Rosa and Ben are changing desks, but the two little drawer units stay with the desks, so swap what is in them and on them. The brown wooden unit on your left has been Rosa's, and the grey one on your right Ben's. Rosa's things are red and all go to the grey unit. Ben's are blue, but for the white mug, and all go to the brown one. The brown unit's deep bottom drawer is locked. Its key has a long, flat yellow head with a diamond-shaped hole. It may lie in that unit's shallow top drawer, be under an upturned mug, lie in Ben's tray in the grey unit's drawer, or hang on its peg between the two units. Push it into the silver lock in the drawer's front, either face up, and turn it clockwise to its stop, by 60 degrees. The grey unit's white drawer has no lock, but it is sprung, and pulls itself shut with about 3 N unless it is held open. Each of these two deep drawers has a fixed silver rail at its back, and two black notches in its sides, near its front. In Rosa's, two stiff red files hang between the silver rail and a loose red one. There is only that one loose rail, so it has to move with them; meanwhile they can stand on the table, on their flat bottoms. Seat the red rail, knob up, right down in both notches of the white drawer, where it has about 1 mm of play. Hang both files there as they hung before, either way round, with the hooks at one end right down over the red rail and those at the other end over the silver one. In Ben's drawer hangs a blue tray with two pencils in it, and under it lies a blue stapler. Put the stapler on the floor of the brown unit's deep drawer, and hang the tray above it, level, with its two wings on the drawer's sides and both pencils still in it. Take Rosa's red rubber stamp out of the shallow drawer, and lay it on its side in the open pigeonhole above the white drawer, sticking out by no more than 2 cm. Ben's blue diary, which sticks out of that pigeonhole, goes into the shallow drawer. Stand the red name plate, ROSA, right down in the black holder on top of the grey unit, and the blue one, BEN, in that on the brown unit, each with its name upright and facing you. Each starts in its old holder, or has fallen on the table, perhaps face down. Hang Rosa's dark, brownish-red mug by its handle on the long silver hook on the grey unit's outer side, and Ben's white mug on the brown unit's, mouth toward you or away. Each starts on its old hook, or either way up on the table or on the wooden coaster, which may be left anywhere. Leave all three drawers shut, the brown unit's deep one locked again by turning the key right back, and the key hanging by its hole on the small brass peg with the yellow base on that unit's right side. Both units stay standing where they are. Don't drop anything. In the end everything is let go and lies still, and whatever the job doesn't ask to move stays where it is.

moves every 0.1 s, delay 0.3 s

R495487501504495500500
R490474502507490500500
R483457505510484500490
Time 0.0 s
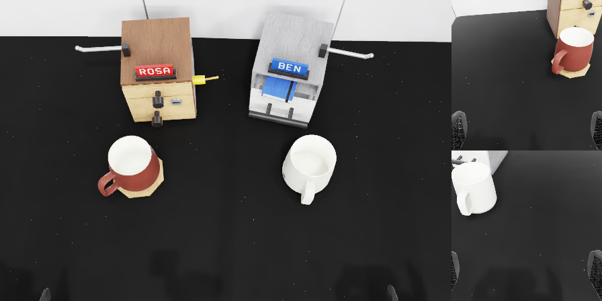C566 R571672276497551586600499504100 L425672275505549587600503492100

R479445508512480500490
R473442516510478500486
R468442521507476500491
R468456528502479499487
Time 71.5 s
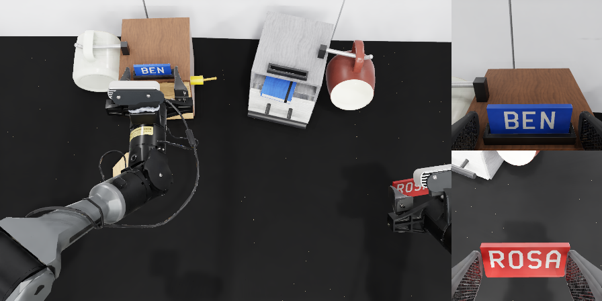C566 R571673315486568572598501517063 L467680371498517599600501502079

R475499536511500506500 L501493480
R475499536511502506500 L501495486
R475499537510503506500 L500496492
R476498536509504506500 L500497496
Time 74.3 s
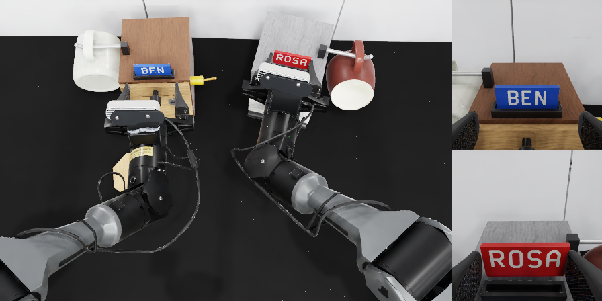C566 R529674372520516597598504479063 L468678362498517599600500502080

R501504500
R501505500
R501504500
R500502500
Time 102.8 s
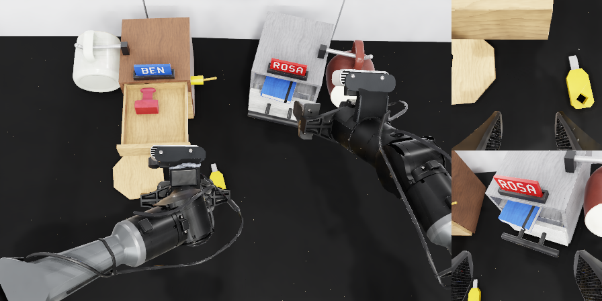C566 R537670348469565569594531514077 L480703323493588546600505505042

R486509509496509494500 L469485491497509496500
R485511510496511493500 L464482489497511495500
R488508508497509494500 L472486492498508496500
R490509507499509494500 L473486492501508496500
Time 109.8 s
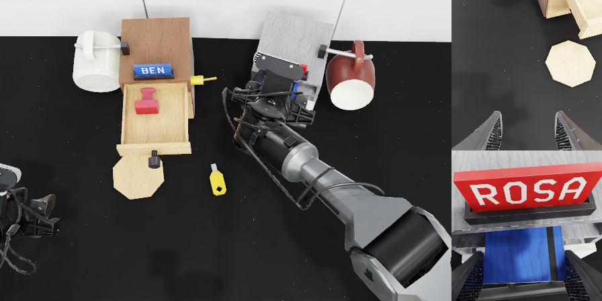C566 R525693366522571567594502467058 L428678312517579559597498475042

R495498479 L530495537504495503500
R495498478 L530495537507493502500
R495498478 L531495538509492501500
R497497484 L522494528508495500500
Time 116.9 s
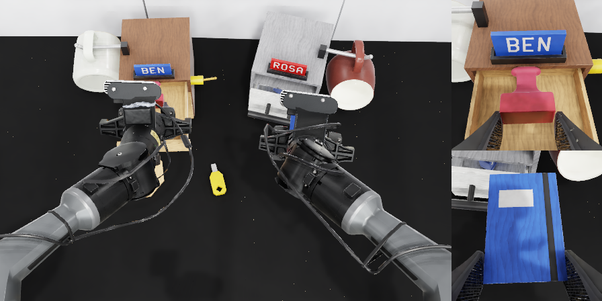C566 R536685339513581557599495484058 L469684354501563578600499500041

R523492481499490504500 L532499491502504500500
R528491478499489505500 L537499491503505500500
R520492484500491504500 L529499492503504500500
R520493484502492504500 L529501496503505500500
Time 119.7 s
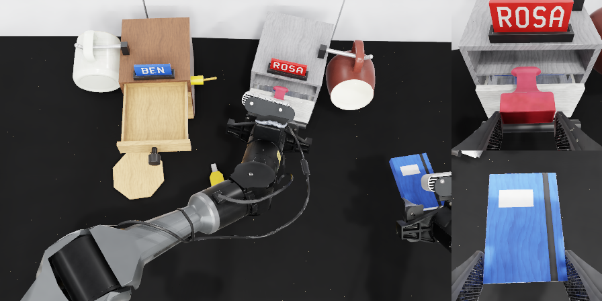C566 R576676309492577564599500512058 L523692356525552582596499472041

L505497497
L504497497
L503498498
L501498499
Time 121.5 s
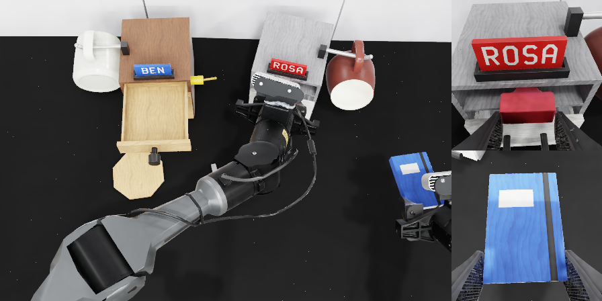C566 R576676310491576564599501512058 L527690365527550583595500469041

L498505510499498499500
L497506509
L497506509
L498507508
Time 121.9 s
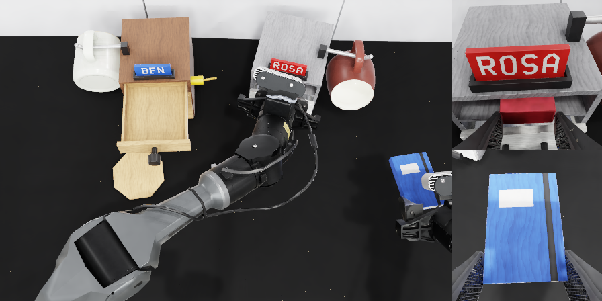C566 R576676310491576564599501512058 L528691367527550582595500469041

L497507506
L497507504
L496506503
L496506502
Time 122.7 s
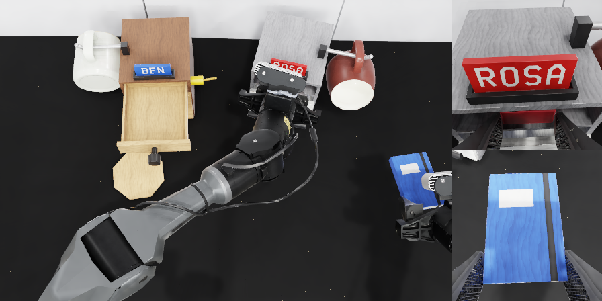C566 R576676310491576564599501512058 L528691370527549583595500469043

L498503500
hold
hold
hold
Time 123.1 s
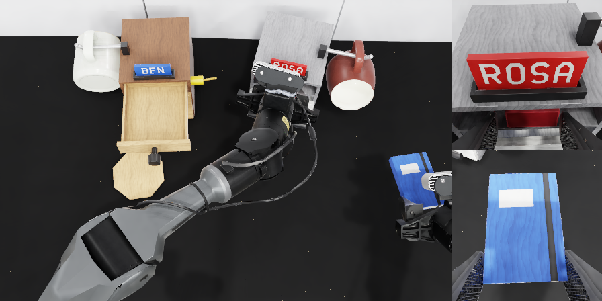C566 R576676310491576564599501512058 L527692371526550582596499471049

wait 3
L500497494
L500494489
R485499505497494501500 L497490482
R471498510495489502500 L496485479
R462497513493487501500 L486483479
R461501512491488500500 L478485480500500500500
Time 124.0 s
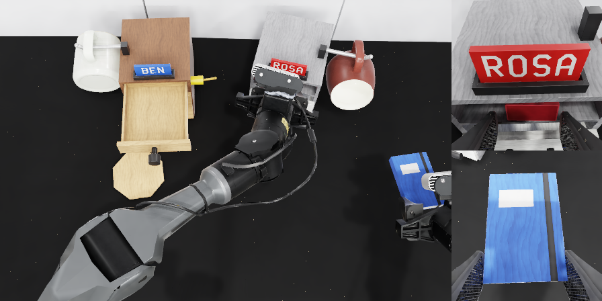C566 R575676310491576564599501513058 L527692369525552582596499471049

R461503512490488498500 L472486481
R475504507493493498500 L482489487
R475504507494494497500 L478490489499501500500
R471505509493494497500 L471490488498501500500
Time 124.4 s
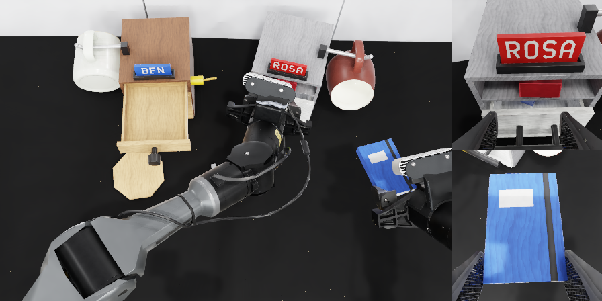C566 R564673314481577560597504525058 L523689363524552582596500472049

R464501512493493496500 L462490486497501500500
R476503508495496497500 L472492490
R476504508495498496500 L472493490498501500500
R472504509496499496500 L469494487497501500500
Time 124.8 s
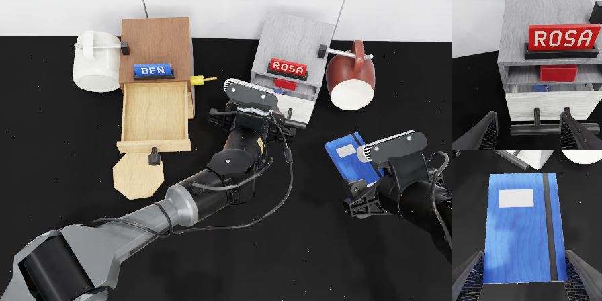C566 R552673318476582552593505535058 L513686357523554581596500472049

R465503513496499496500 L464494483496501501500
R477503509497499496500 L475494488
R477504509498500496500 L473494489
R473505510499500495500 L469495487497501500500
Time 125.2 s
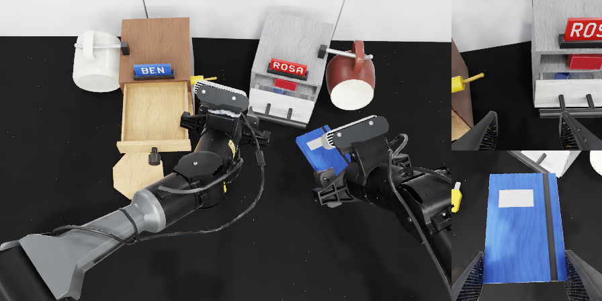C566 R541673322475584548592505539058 L503683353522557579596500473049

R466505513499501495500 L463494483496501500500
R477505510499501495500 L474494488
R477505510499502495500 L473495487498500500500
R473505512500503495500 L470496486498501500500
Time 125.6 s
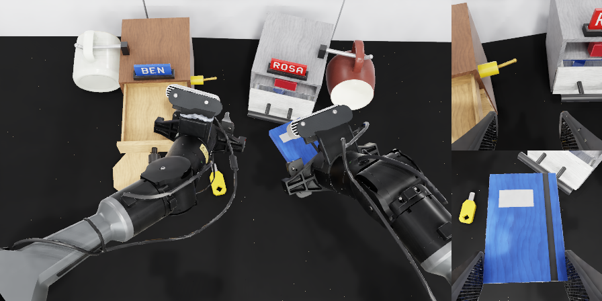C566 R530673325476585547592503540058 L492681349521559578596500474049

R467506514500503495500 L463495483497501500500
R478506510500503496500 L474496488
R478506510501503496500 L474496487497501500500
R474506512501504496500 L471497484
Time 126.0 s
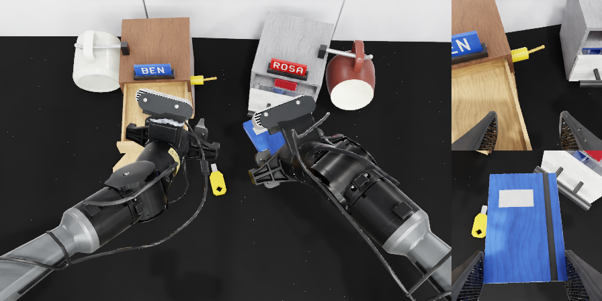C566 R519674329479585548592501539058 L482679345520562576597500475049

R467507515502505496500 L465496480497501500500
R478507511501504496500 L475497486
R479507511502505496500 L475498486498501500500
R476507513503505496500 L470499483497501501500
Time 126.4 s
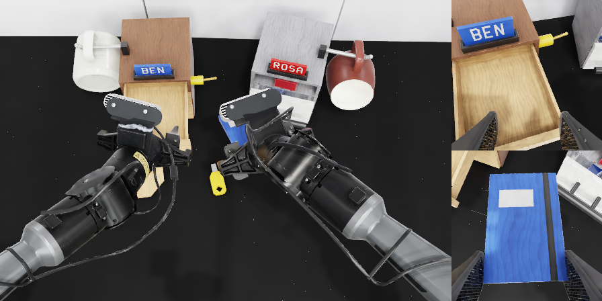C566 R509675333481585549593499537058 L471677341519564574597499475049

R468508515504507497500 L464499479497501501500
R479507511503505497500 L475499484
R479508511504506498500 L474501483497500501500
R475507513505507499500 L470502481497499501500
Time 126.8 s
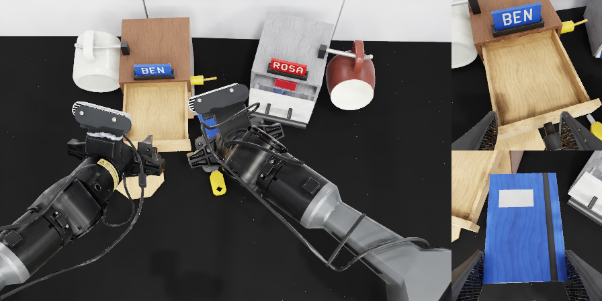C566 R498677337484584552594498533058 L461676336519567572597499476049

R468508516507509500500 L463502477496500501500
R479507511505507499500 L474503483497500501500
R480507511506507500500 L475503482497500501500
R477506514507508501500 L472504479497500501500
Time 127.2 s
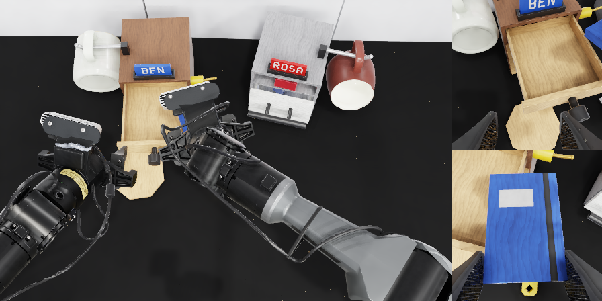C566 R488679340486581556596498527058 L451675330517569570597499476049

R470506516509510502500 L465504475497500501500
R480505511506507501500 L476504481
R487505509505506500500 L478504482497500500500
R492503508505506500500 L478504482
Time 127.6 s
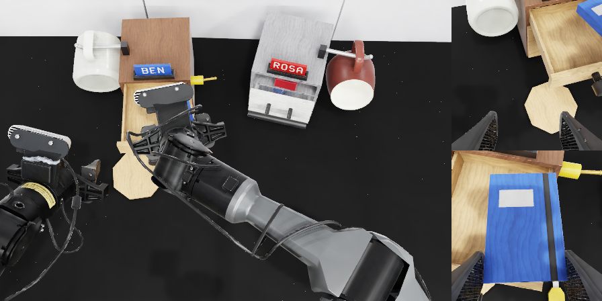C566 R479681343487578561598500521058 L443675325516571569597500477049

R492501509505506500500 L476504481497500501500
R493502506504505500500 L481505483
R496502505503504499500 L486504487
R501501504503503498500 L489504489499500500500
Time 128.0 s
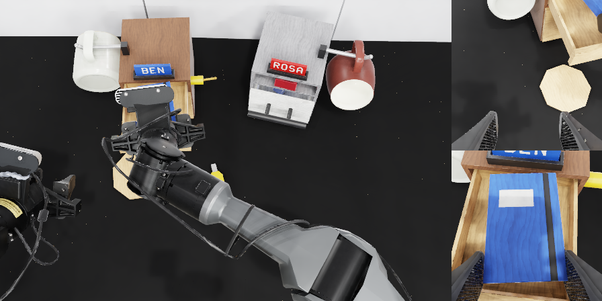C566 R471683347488573567599503515058 L433676318515573566598500478049

R504500503502502497500 L491503491
R506499502502502497500 L492503492499500500500
R506500502502502497500 L492503493
R506500502501502497500 L493503493
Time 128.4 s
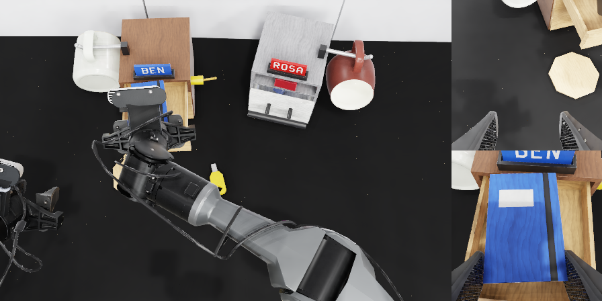C566 R468684348488572569599505512058 L427676313514575565598500478049

R506500501501501497500 L494503493499500500500
R505501501501501497500 L494503493
R503501501 L496503495
R502501500 L498503497
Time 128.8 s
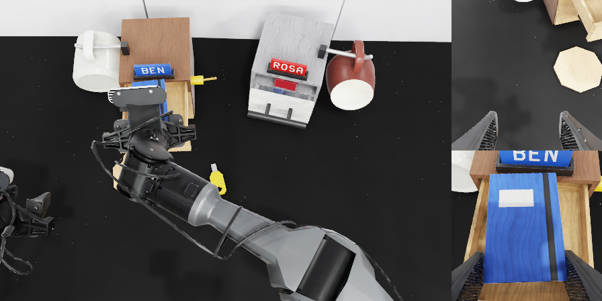C566 R468684348489571569599504512058 L424677311514575564598500478049

L500502498
R500502499 L500502499
L501502499
L501502499
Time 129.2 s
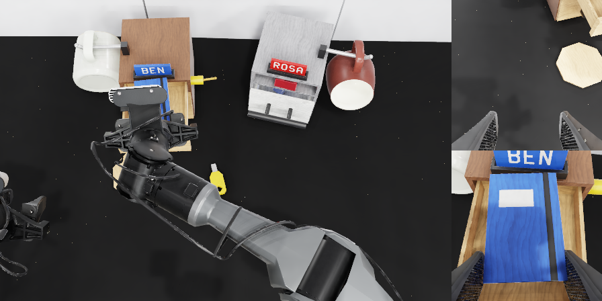C566 R469683348490571570599502511058 L423677310514576564598501478049

hold
hold
hold
hold
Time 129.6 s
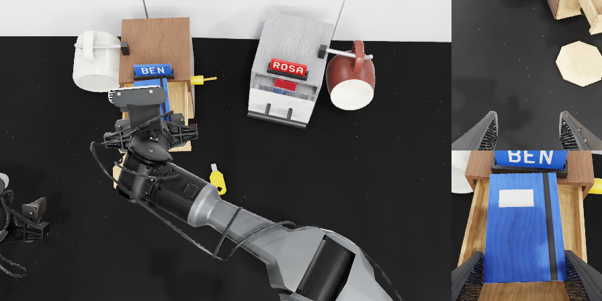C566 R469683348490571570599502511058 L423677310514576563598500478049

hold
R500506501501501501500
R499511502502502502500
R498512502503502503500
R497508503503500503500
R497505504502499503500
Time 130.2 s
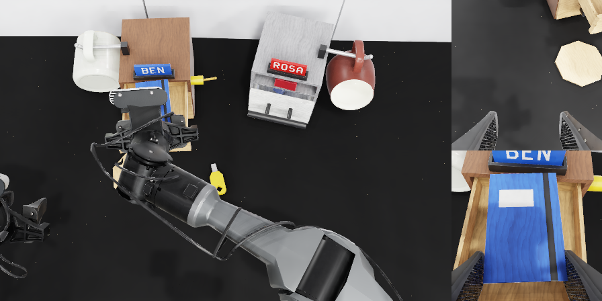C566 R470685348492571570599502510058 L423677310514576563598500478049

R498503505
R499505505
R500504504
R500504504
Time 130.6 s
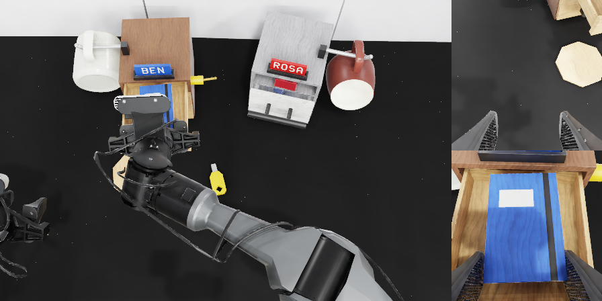C566 R470689348492569572600503508058 L423677310514576564598500478049

R500505504
R500504504
R501504503
R501504503
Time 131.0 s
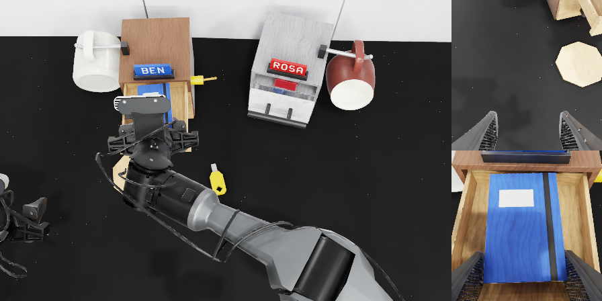C566 R469689349491568572600504509058 L423677310514576564598500478049

R500504503
R500504503499500500514
R500503502499500500513
R500503501500500500508
R499502500
hold
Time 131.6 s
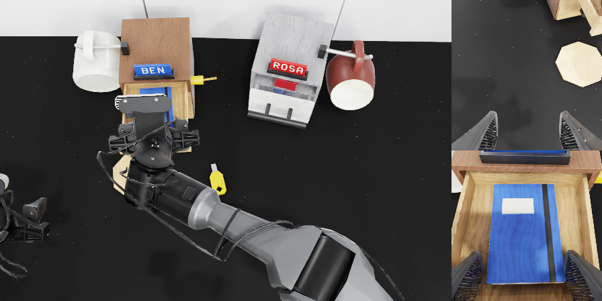C566 R469690350491568572600504509066 L423677310514576564598500478049

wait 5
R499497493
R498492488
R500487483
R501482477
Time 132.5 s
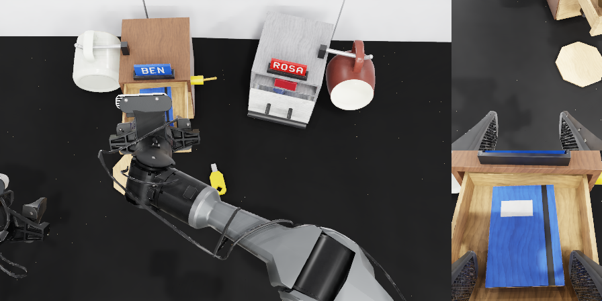C566 R469690350490568572599505509070 L423677310514576564598500478049

R509479469500498499495
R518479463501496499495
R521482465501496499490
R523486466503495500490
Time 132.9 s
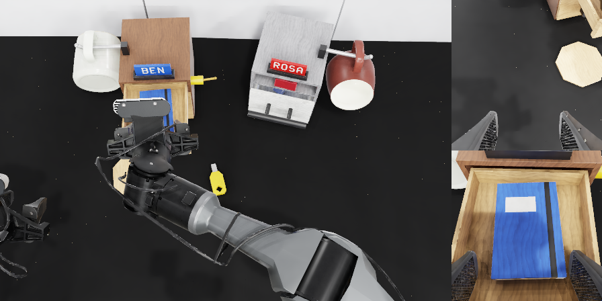C566 R469688346490568572599505510070 L423677310514576564598500478049

R524489466503493501490
R523490470503493502490
R508499480504492502490
R495508488506491503490
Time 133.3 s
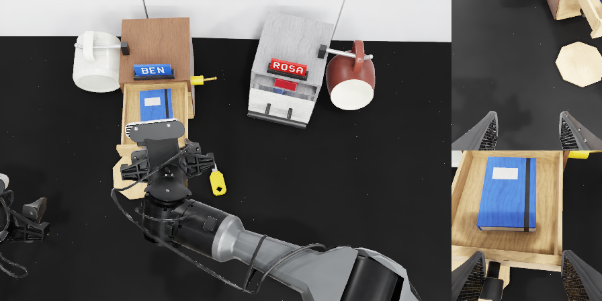C566 R475685336489569572599502514058 L423677310514576564598500478049

R486512501505492502490
R483511511505494503490
R487503520504497502490
R492498524503499502490
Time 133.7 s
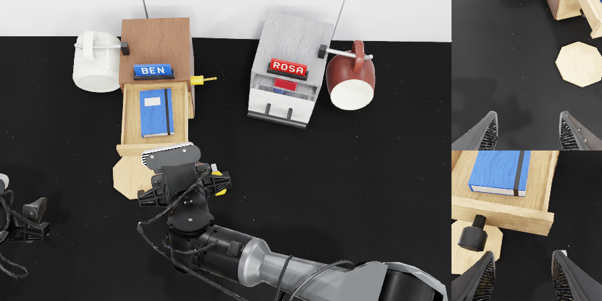C566 R480689328482567572597501523041 L423677310514576564598500478049

R496491529502500502490
R497487531503500502490
R497488537502500501490
R498488543502500502490
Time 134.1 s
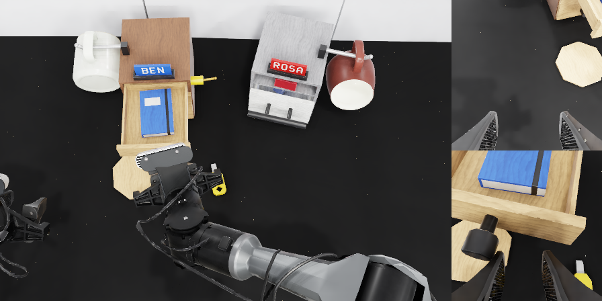C566 R476694332479566572596501528026 L423677310514576564598500478049

R498488533502500502492
R499488535502500502494
R498488535502500502495
R497488531
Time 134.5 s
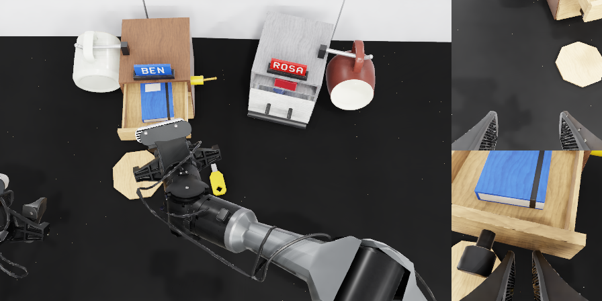C566 R476694343479566572596501528010 L423677310514576564598500478049

R499488529
R499488526
R499488525
R499488519
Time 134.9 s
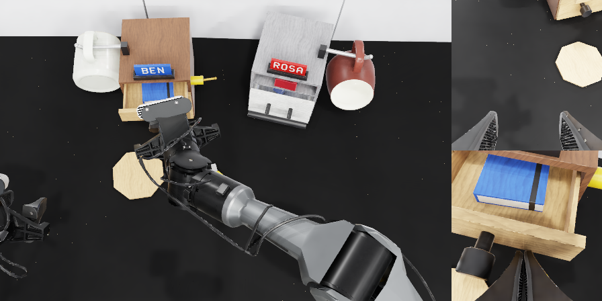C566 R475694353478566572596501528000 L423677310514576564598500478049

R499489516
R499489514
R499488514
R500488514
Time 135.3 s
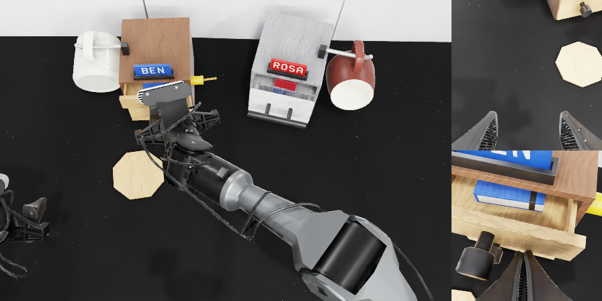C566 R475694359478566572596501528000 L423677310514576564598500478049

R500488512
R501488512
R501488512
R501488510
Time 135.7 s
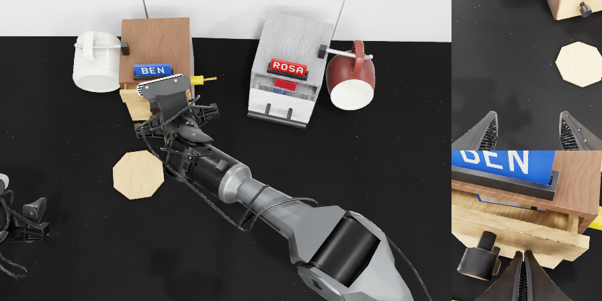C566 R474695362478566572596501528000 L423677310514576564598500478049

R501488507
R502488505
R502488504
R502488504
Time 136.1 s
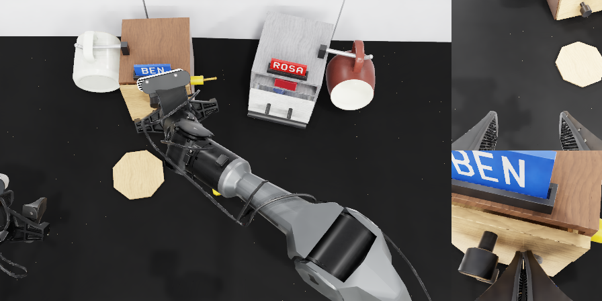C566 R474695364477566572596501529000 L423677310514576564598500478049

R502490504
R502491503
R502492503
R502493503
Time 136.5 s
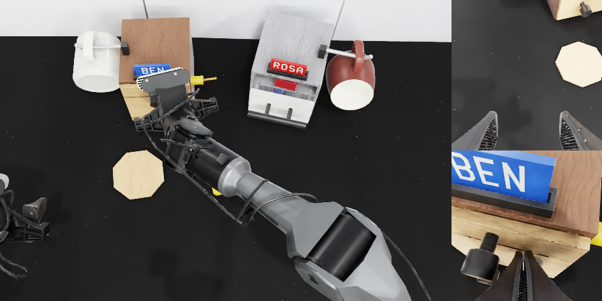C566 R474694364477566572596502529000 L423677310514576564598500478049

R502494503
R501495502
R501495502
R501495502
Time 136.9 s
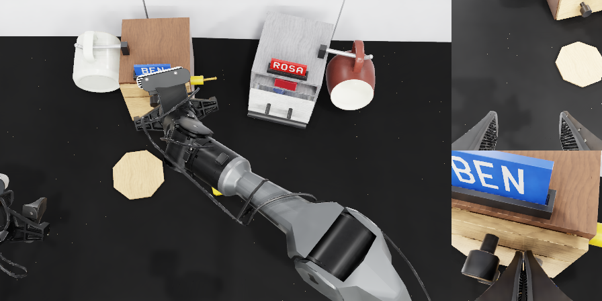C566 R474694364477566572596502528000 L423677310514576564598500478049

R501495502
R501496502
R501496502
R501497502
R501497501
R501497501
R501497501
R501497501
R501498501
R500498501
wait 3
R499498486500499501505
R498495471499498501505
R497498472498498501505
R498514468492494504507
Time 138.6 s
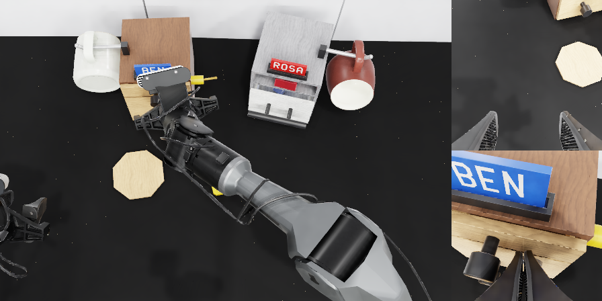C566 R474692365477565572596502528000 L423677310514576564598500478049

R500529465486490507507
R502537462483488511508
R505538463483488514506
R506539461485491517508
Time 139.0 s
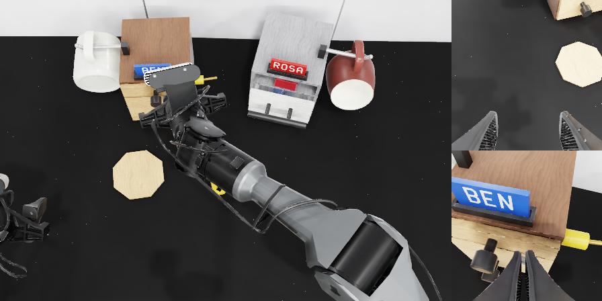C566 R477685361473562574595506530003 L423677310514576564598500478049

R507539459488493519506
R507539457490496519511
R502531467493498512508
R498522477495499506500
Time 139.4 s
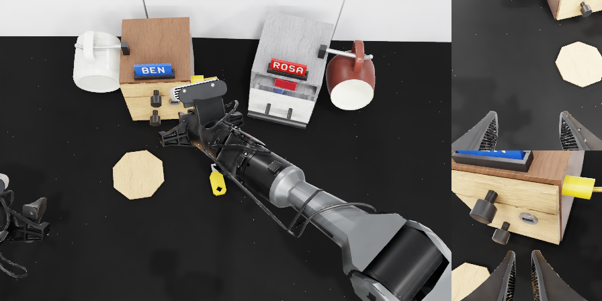C566 R482692353455565562589526538013 L423677310514576564598500478049

R495517484495499502500
R496516486495500500500
R496518486495500499500
R497519486495499499500
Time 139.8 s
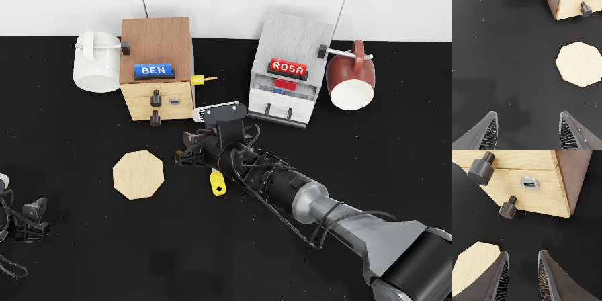C566 R484696346445560558584539539022 L423677310514576564598500478049

R497516488495500499500
R496512492497499499500
R496507495
R498506497
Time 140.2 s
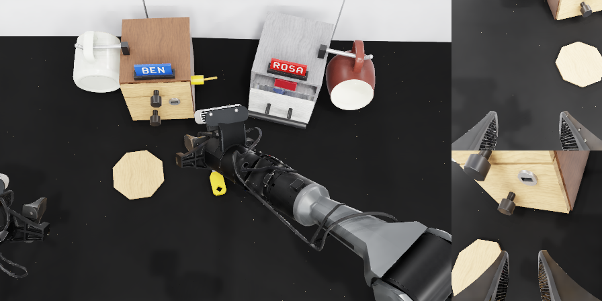C566 R485697345445560558584540537022 L423677310514576564598500478049

R500505499
R500504500
R500502500
hold
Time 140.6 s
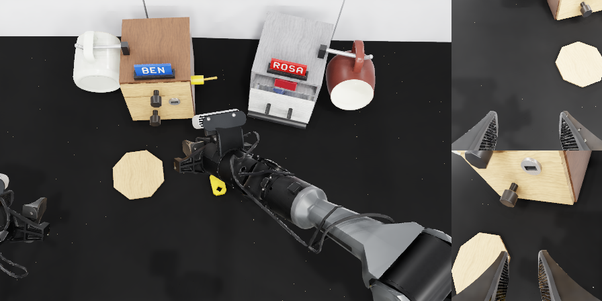C566 R484699343445562556583540537022 L423677310514576564598500478049

hold
hold
R507507491500499503514
R505507490502500503514
